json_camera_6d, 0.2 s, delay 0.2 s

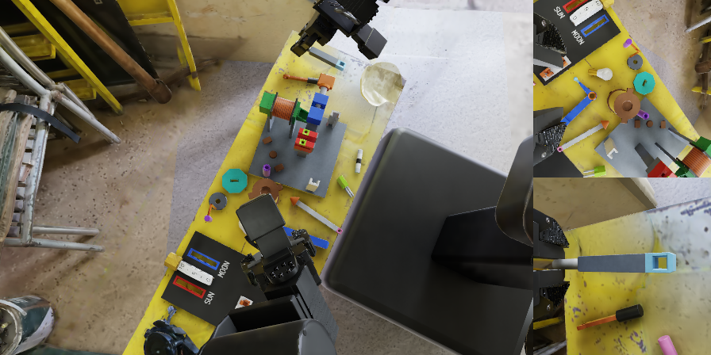R 84 -339 951, -32 -1 95, -49 85 -16, 12. L 12 124 664, -12 -9 99, 89 -45 6, 46. Camera 913, 0 -20 -98
{"right": {"position": [0.084, -0.339, 0.951], "rotation": [0.809, 0.519, 0.276, -0.494, 0.855, -0.159], "gripper": 0.012}, "left": {"position": [0.012, 0.124, 0.664], "rotation": [-0.436, -0.890, -0.134, 0.892, -0.447, 0.064], "gripper": 0.046}}

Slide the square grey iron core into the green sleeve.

{"right": {"position": [0.044, -0.321, 0.910], "rotation": [0.810, 0.513, 0.284, -0.482, 0.858, -0.176], "gripper": 0.000}, "left": {"position": [0.012, 0.124, 0.664], "rotation": [-0.438, -0.889, -0.133, 0.892, -0.448, 0.064], "gripper": 0.046}}
